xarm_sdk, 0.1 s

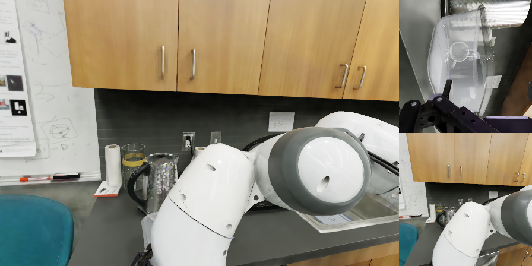R 456 371 205, 71 -70 3, -2 3 100, 87. Camera 55 516 670, 80 -54 -26, -55 -84 6
arm.set_servo_cartesian([456.1, 371.4, 205.3, 88.1, 0.2, 45.3])
arm.set_gripper_position(850)

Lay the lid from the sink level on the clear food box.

arm.set_servo_cartesian([457.3, 371.4, 207.2, 88.1, 0.2, 45.7])
